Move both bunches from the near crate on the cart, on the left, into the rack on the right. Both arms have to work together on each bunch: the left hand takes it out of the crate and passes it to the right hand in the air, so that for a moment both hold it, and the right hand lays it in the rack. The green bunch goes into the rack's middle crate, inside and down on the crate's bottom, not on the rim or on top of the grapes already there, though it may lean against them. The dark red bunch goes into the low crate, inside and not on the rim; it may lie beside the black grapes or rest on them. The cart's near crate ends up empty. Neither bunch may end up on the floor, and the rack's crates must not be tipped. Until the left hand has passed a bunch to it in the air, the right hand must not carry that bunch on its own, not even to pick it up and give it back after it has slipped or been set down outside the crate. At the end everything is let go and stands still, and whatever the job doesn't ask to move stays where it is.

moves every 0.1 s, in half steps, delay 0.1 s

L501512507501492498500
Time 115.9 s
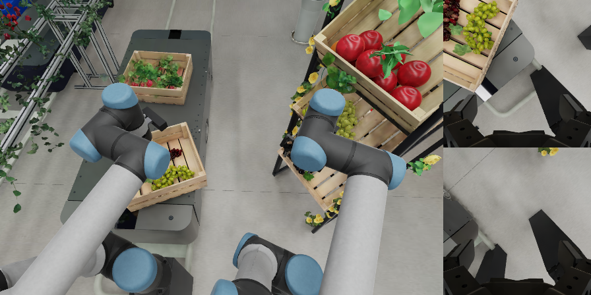C557 R559684351501600500574499433085 L436685357501600499573499432085

L502524516501484498500
L501546527500468496500
L502558534498460495500
L502580545500446491500
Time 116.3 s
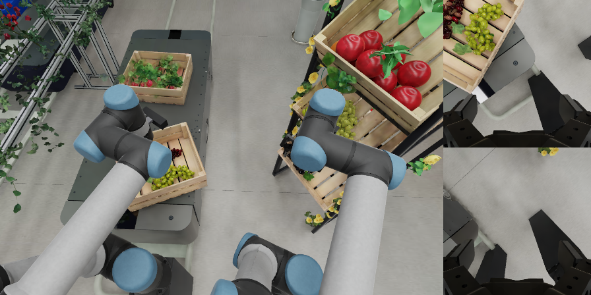C557 R559684351501600500574500433085 L436691362504600500583497445085

L502590554500440491500
L502600558500434491500
L502600558498434490500
L503600556498434490500
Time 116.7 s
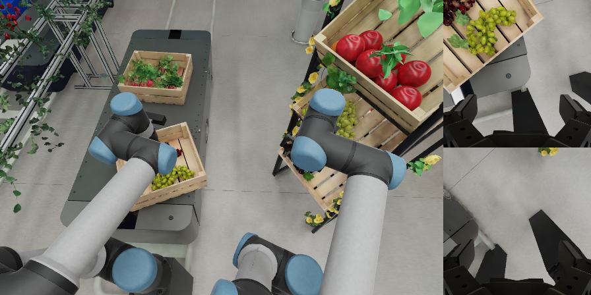C557 R559684351501600500574500433085 L437705371508600503597493475085

L501600555499434488500
L503600556498432490500
L501602555498432490500
L501602555498432490500
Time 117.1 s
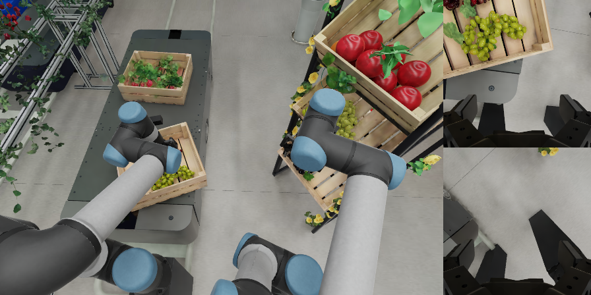C557 R559684352501600500574500433085 L438724384513599508596485522085

L501602555500434489500
L501600555500434489500
L501600555498434490500
L500602555498432490500
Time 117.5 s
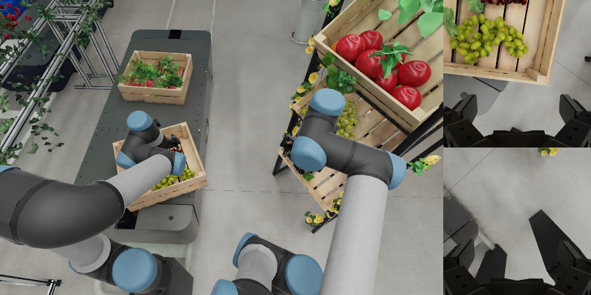C557 R559684352501600500574500433085 L439739393515598515581479555085

L501602555498432490500
L501604555500432491500
L501608555498434490500
L501616551500438491500
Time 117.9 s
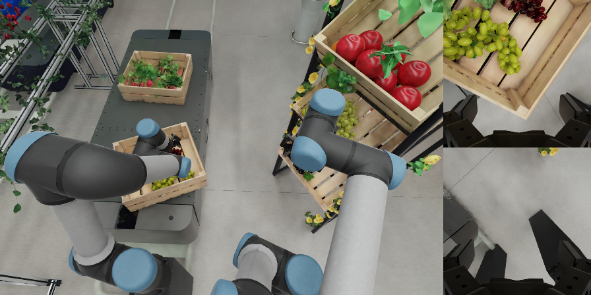C557 R559684352501600500574500433085 L439757404514597521550475583085

L500620548500444491500
L500610529500464496500
L499598513499482497500
L501568498
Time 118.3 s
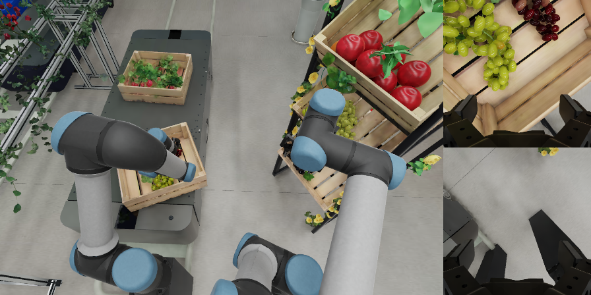C557 R559684352501600500574500433085 L439777412512596525521473594085

L499550497
L499522497
L499512497
L499504497
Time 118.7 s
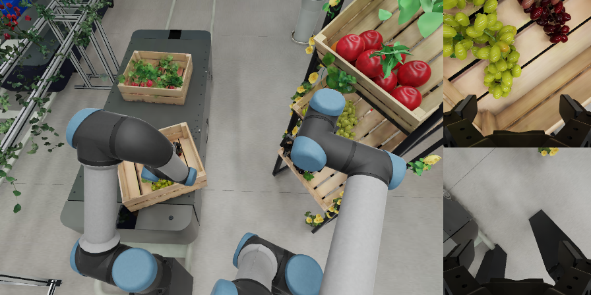C557 R559684352501600500574500433085 L440785412512596525520473594085

L499504497
L499504497
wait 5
L501512498
L501524498
L501552498
L500570500
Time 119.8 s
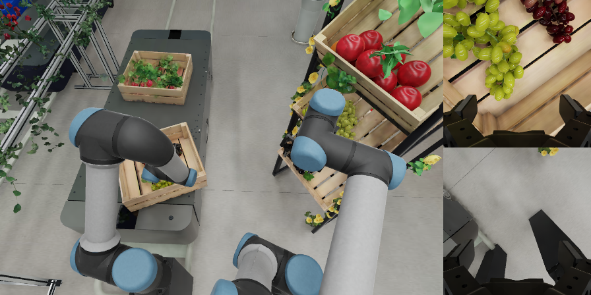C557 R559684352501600500574500433085 L439789412512596525520473594085

L501592503
L505598504
L505590509
L506576511
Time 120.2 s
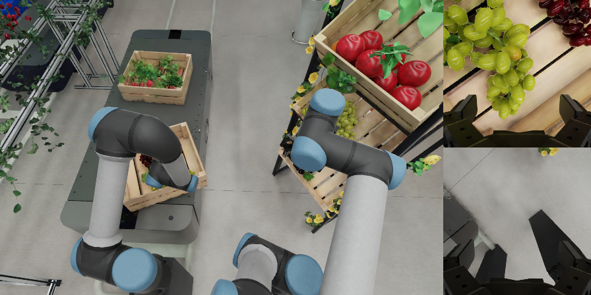C557 R559684352501600500574500433085 L440804412512596525520473594085

L507554514
L506544511
L507536510
L505534509
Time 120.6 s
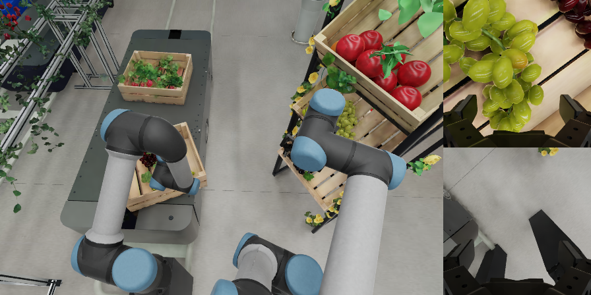C557 R559684352501600500574500433085 L441814414512596525520474594085

L507530510
L505526509
L504516506
L501508503
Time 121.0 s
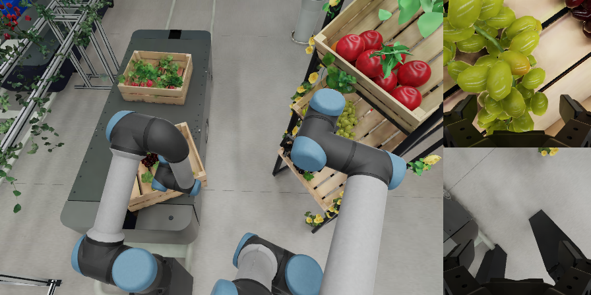C557 R559684352501600500574500433085 L441820415512596525520474594085

hold
hold
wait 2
L502498501500500500460
L502500501500500500460
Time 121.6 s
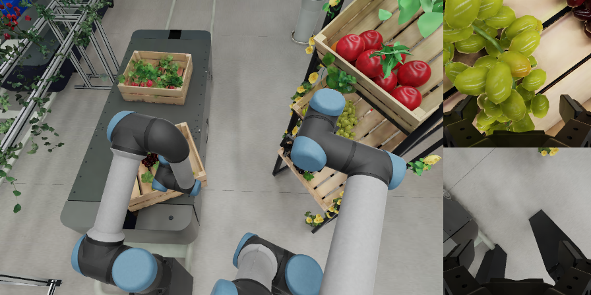C557 R559684352501600500574500433085 L441820416512596525520473594085

L502500501500500500460
L502498501500502500460
L501500498500502500460
L501500498500500500460
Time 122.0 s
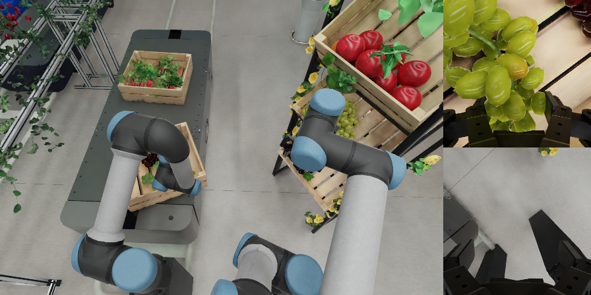C557 R559684352501600500574500433085 L441820416512596525521473594049

L500502496498500499460
L500502496497500501460
L500502496497500501460
L500500496499500502460
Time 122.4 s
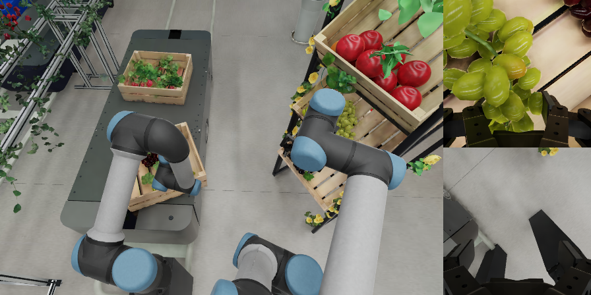C557 R559684352501600500574500433085 L442820416512596525521473594045

L500500496498500499460
L500500496
L500502496
L500500496
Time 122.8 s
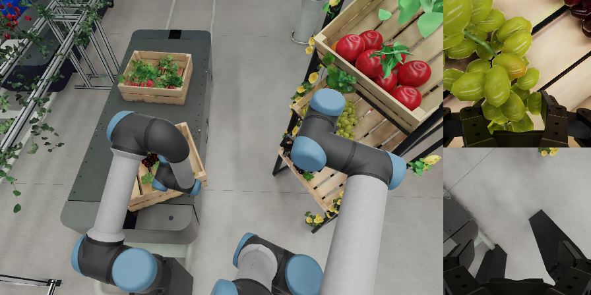C557 R559684352501600500574500433085 L442820416512596525521473594043

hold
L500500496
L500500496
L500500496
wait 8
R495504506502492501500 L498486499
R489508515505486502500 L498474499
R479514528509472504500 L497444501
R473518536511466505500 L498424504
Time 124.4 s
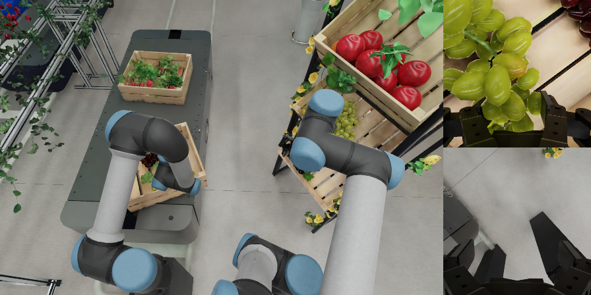C557 R558685353500600502578501437085 L441817416512596524521474594043

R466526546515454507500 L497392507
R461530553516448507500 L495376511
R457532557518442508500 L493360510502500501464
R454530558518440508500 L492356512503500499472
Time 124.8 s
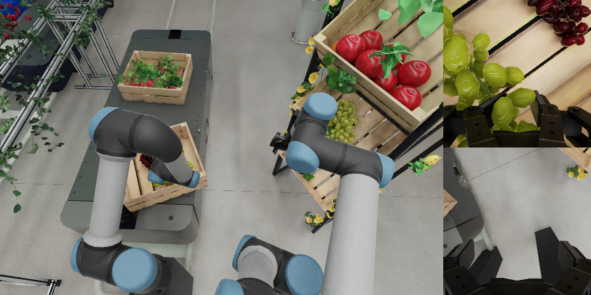C557 R552690361494599510592509462085 L441799416512596524521474594023

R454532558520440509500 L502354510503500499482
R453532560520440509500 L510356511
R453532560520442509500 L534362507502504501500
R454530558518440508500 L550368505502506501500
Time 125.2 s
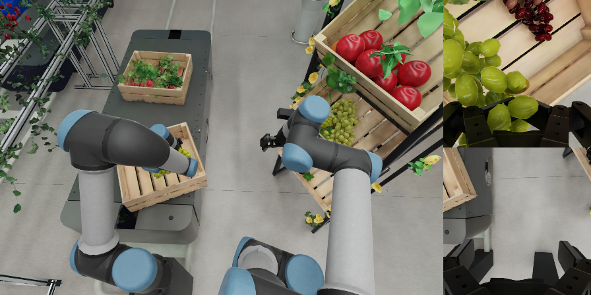C557 R544696372483597518599517500085 L442774418512596524521474594000

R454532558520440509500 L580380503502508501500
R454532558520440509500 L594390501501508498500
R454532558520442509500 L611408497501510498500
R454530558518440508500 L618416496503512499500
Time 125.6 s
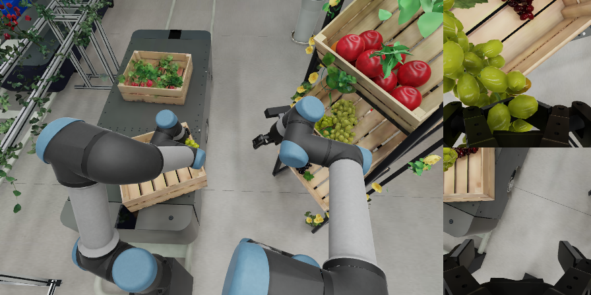C557 R536702382470593521590520538085 L455754417513597523526475593000

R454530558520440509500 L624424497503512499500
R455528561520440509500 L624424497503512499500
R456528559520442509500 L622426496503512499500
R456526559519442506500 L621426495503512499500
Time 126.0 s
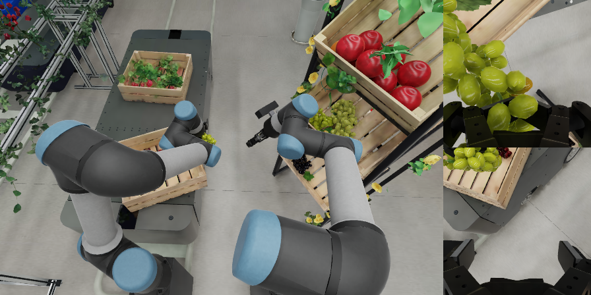C557 R528707392458589518569518570085 L477742416515596522533474591000

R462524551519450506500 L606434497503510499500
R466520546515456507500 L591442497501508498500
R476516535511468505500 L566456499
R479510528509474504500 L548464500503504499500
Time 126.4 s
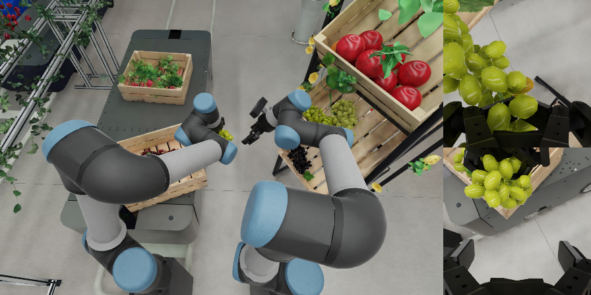C557 R520712402449585512541512590085 L496731414516597521539475589000

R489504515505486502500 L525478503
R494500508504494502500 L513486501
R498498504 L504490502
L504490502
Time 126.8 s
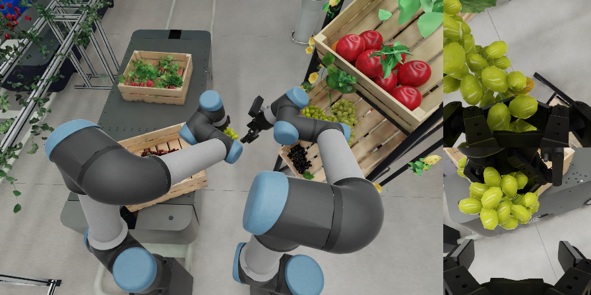C557 R519713403447584511536510593085 L499730414516596521539474588000

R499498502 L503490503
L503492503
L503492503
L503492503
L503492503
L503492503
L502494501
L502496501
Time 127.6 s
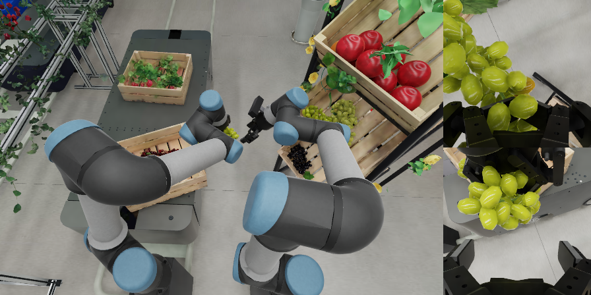C557 R519713403447584511536510593085 L499729415516596522539474588000

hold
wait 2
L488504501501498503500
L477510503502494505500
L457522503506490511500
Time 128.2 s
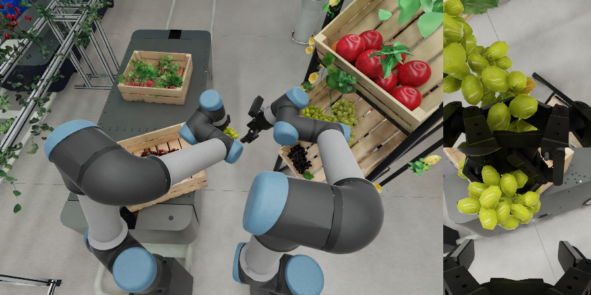C557 R519713403447584511536510593085 L498729415515596522539473588000

L444530503509486515500
L421540504511482520500
L408546505512480523500
L395554505515478526500
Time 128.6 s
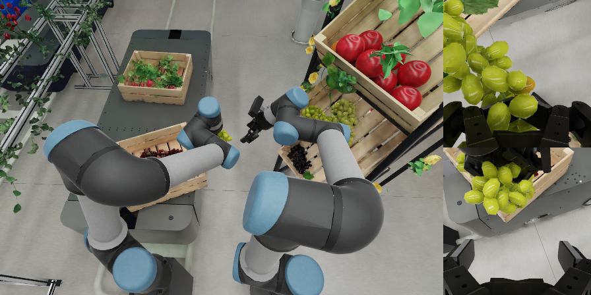C557 R519713403447584511536510593085 L488734416504596528534472590000

L388558505516476529500
L386562504515474531500
L386562504513474530500
L386564504514476528500
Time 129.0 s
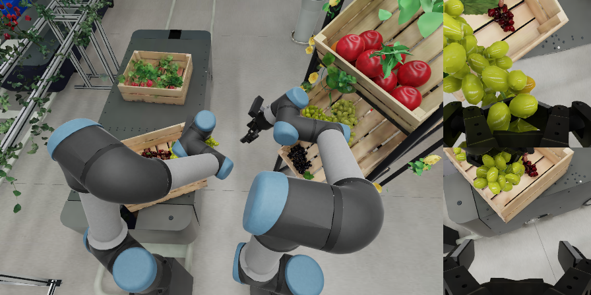C557 R519713403447584511536510593085 L467745417479590537524468591000

L385562503514476528500
L385564503515476531500
L385562503515474531500
L387568502515474531500
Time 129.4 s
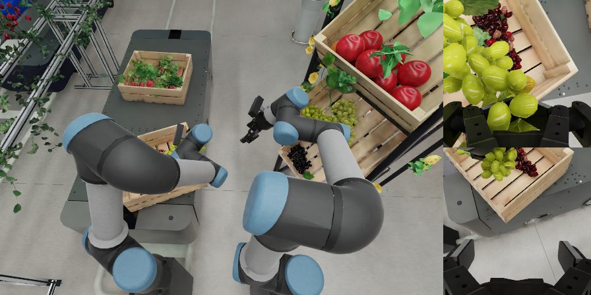C557 R519713403447584511536510593085 L447755418458581541517462591000

L390570501514474528500
L400582499512476527500
L408588496513478525500
L426604493512480523500
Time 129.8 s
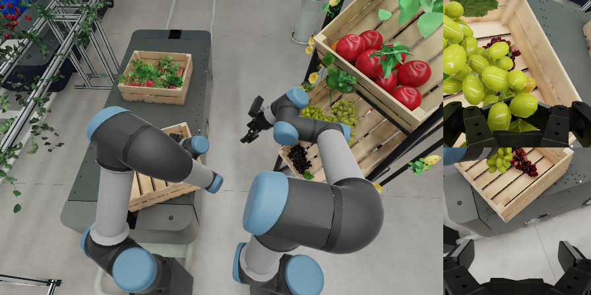C557 R519713403447584511536510593085 L429768419439568540510456589000

L440610493511482520500
L459612493506486516500
L468608492505490513500
L479592493504492511500
